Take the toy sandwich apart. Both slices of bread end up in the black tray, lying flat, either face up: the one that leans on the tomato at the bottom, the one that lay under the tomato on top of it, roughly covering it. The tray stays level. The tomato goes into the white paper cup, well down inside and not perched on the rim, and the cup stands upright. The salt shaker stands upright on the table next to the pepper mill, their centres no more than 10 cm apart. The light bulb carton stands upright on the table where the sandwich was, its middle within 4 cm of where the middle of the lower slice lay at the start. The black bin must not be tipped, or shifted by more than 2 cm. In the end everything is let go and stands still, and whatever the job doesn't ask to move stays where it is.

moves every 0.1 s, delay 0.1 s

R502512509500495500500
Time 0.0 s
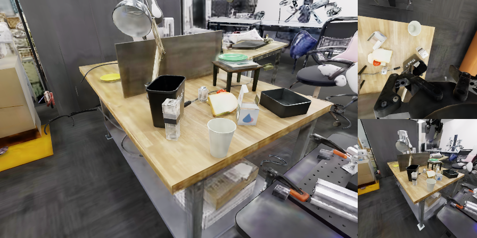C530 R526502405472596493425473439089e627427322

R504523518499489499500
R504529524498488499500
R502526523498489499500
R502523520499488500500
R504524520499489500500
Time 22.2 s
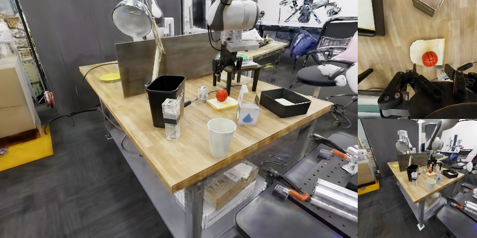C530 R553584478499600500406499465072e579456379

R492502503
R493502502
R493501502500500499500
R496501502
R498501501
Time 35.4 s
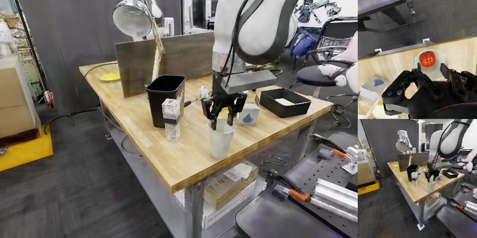C530 R532587382500600500406501465049e593431343

hold
hold
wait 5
R500476501
R500452502
R501458516
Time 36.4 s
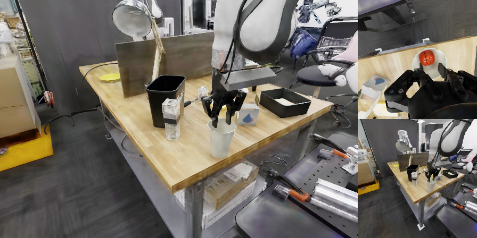C530 R531581383500600501406500465043e595431343

R502484530
R499506540
R496503522
R497499519499499501500
R500504526
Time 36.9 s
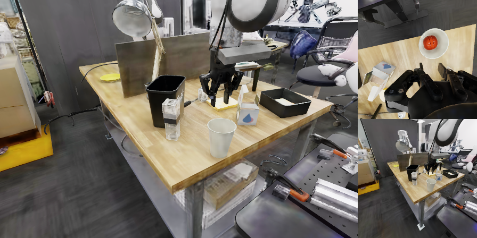C530 R531573395501600501406501465043e601429343

R499506539500499500500
R498505526
R497504521
R498504528
R499506539500499501500
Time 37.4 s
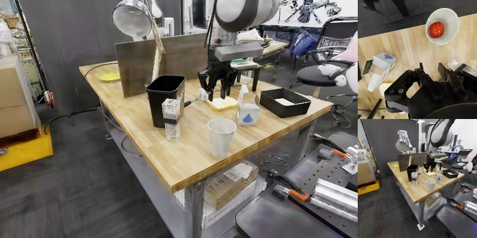C530 R531575409501600501407501464043e595432347

R498505526
R497504522
R497504527
R498507538499499500500
R498506525
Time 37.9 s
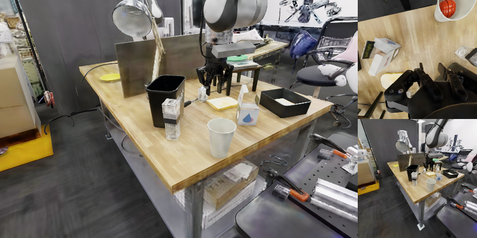C530 R531577426500600501407501463043e588436352

R496505523
R497504527
R498506538
R498506526
R496505523499499500500
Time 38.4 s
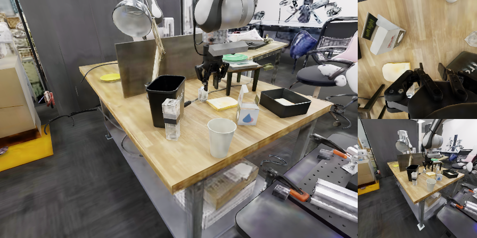C530 R530579441501600501407501462043e581442360

R497505527
R498507538
R498506526499499501500
R496505522
R496504527
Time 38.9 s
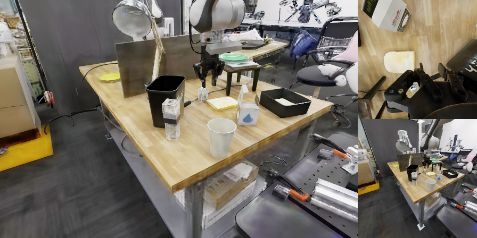C530 R530581455501600501408501461043e576449368

R498507537
R498507526
R496505523500499501500
R496504528
R498507536499499501500
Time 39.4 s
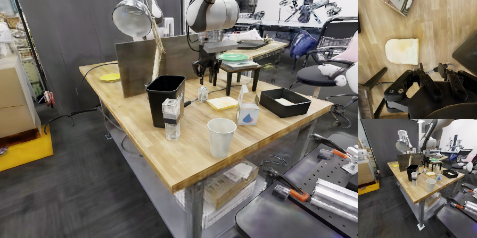C530 R529582470501600501408501460043e574456375

R499508527
R496504519
R495503516
R497504517
R499506516
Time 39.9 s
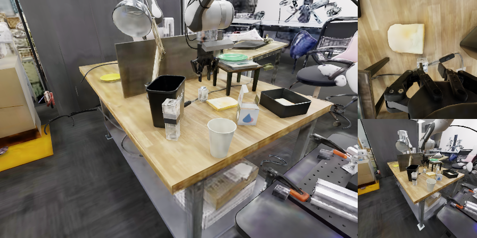C530 R528584482501600501409501460043e573465382

R498504511
R497503508499499501500
R498503507
R499503508
R499503508
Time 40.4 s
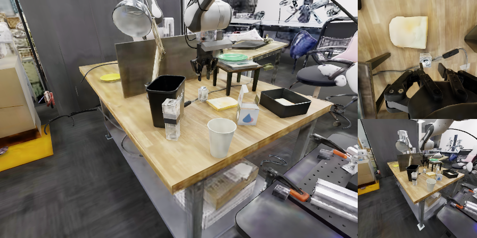C530 R528584488501600500409501459043e572470386

R498504507
R498504505
R498503502
R498502500
R498502499
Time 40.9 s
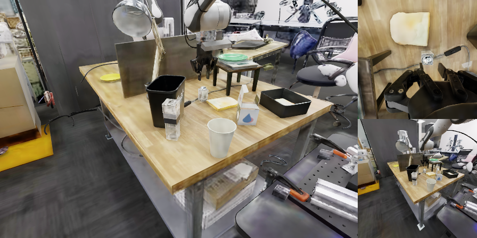C530 R528585490501600500409501459043e573472388

R499502499
R500502500
hold
hold
hold
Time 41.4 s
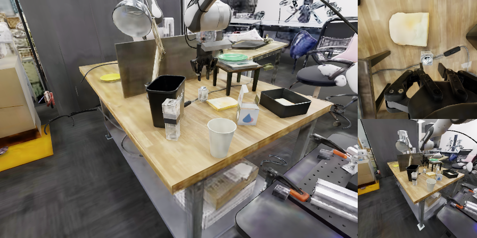C530 R528585490500600500409500459043e573473388

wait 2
R500512501501499500521
R501523501501499500521
R501530500500500500519
R501524500500500500510
R499515501
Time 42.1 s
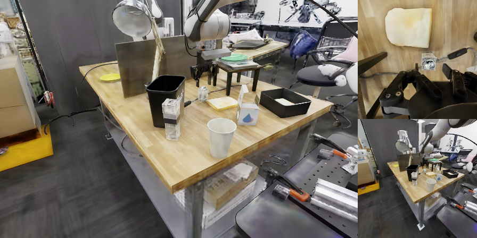C530 R528595490500600500409500458064e572477390

R499507500
R499508500
R500508501
R500510501
R500509501
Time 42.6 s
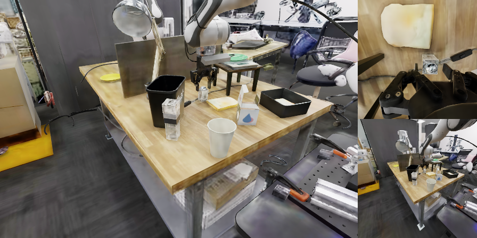C530 R528600490500600500409500458064e571480391

R499506500
R499506500
R500507500
R500506500
R500503500
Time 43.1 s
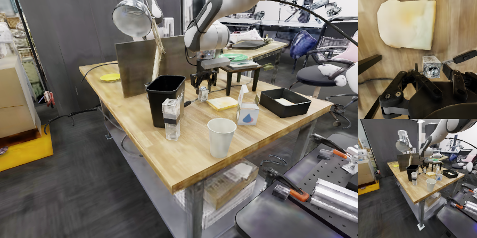C530 R528604490500600500409500458064e571482392

hold
hold
hold
R499500500500500500460
R500499500500500500460
R500500500500500500460
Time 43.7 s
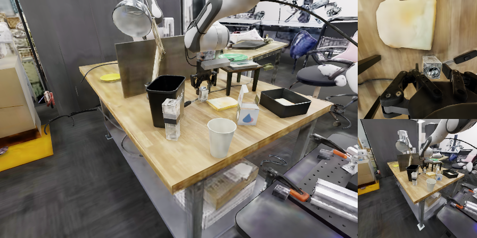C530 R528604490500600501409500458057e571483392

R500500500500500500460
R500500500500500500460
R500500500500500500461
R500500500500500500461
R500500500500500500461
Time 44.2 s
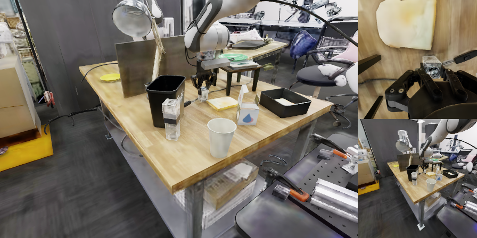C530 R528604490500600501409500458040e571482391

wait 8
R500477496
R500454493
R501455478499497499490
R502477467499495499490
R502498463501494499490
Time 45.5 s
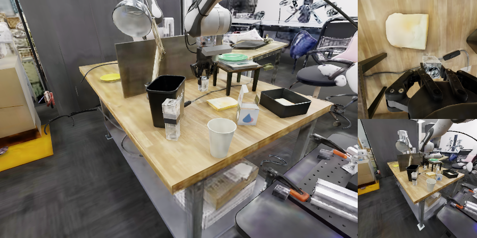C530 R528589485499600499410499456040e573471387

R501498478502497499490
R501490477500497500490
R502491473500496500490
R502493463500495500490
R501493475501497499490
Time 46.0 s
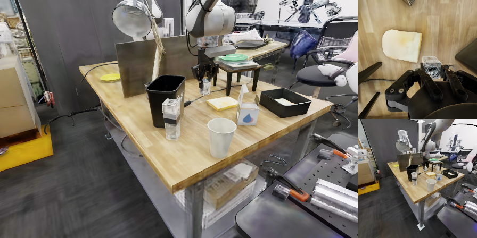C530 R528587470500600499414499448040e574460379

R502494477501497499490
R503494474501496499490
R501492463500495500490
R500492474500497500490
R501494478501497500490
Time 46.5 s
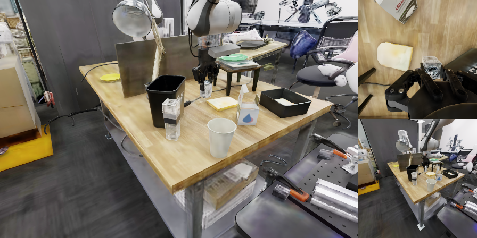C530 R527584454500600500418500442040e576450370

R501496473501497500490
R498494462501496500490
R500494475
R500496478500497500490
R499498474500496500490
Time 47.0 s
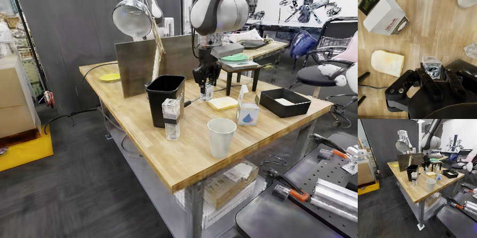C530 R527581441500600500422500437040e580443362

R496496463500495500490
R498496474501497500490
R497500478501497500490
R495503475501495499490
R490503463500494500490
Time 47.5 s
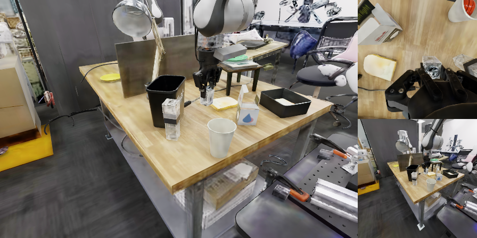C530 R525581427500600500428500431040e583439357

R494500476500497500490
R494504482501497500490
R489510479501494500490
R482514468500493500490
R489510481500496500490
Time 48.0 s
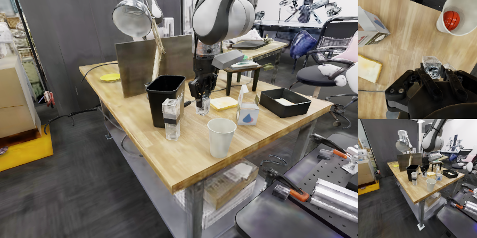C530 R519584412500600500435500424040e582438353

R490510487500497500490
R487514483500496500490
R480519474500496500490
R486513483501498500490
R494514494
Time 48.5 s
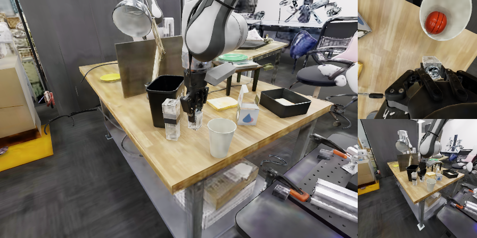C530 R512591401501600500441500419040e576441352

R499517499500499500490
R497521498
R496517498
R497510498
R499508499
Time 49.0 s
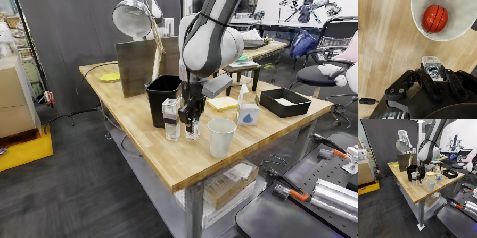C530 R510599399501600500442501418040e571446354

R499508500
R499507501
R499507501
R499507500
R500507501
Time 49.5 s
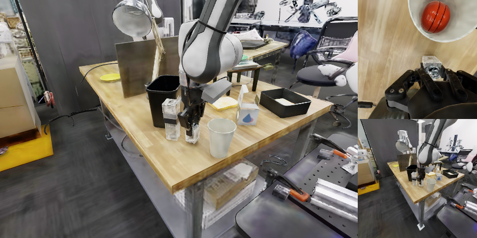C530 R510603398501600500442501418040e569448355

R500504501
hold
hold
hold
hold
R500500500500499501525
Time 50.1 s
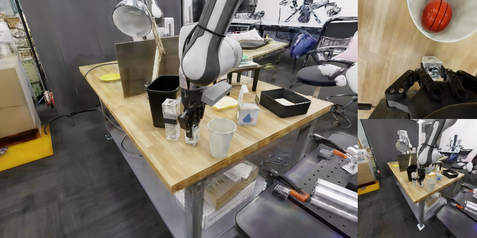C530 R510604399501600500442500418040e568449356

R500500500500499501525
R501500500500500500525
R500499500500500500518
R500491500500500500510
R500483500
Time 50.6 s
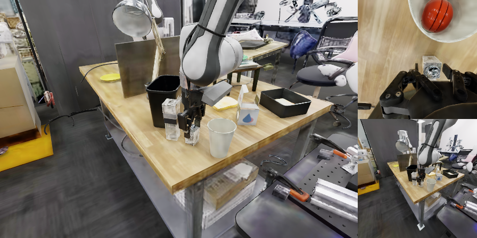C530 R510604399500600500442500418064e569448355

R501469499
R502461499
R502456499
R502455500
R502475500
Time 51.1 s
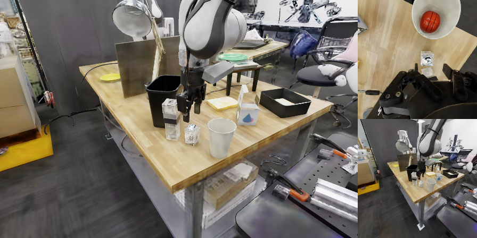C530 R509586399499600500442499418064e578440351

R502494500
R502507500
R499503501
hold
hold
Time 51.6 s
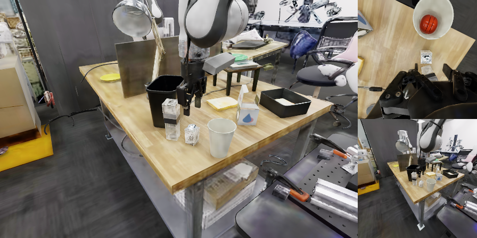C530 R510582398500600500442500418064e582437349

hold
hold
hold
R507500514501505500522
R513499528502509500522
R516499536502510501520
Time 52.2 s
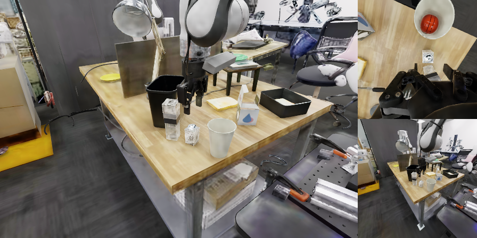C530 R511581402500600501438501421071e582437349

R514501533502510501510
R513502530502510501500
R513503531502510501500
R514504532502510502500
R513505532502510502500
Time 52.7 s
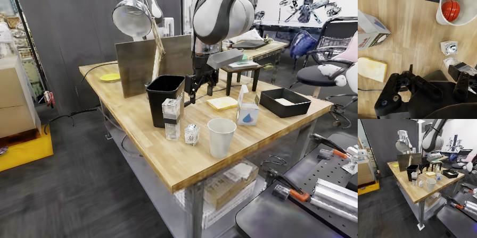C530 R520582420499600505424502435086e582438354

R513506531501509501500
R512506531501509501500
R513507532501509501500
R514508532502508501500
R513509531502508501500
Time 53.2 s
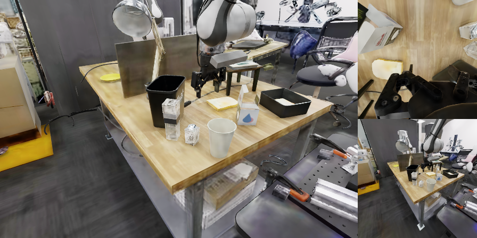C530 R528585436499600508414503449086e580442360

R513509531501508502500
R513509531501508502500
R513510532501508501500
R512511530501507501500
R511511531501507501500
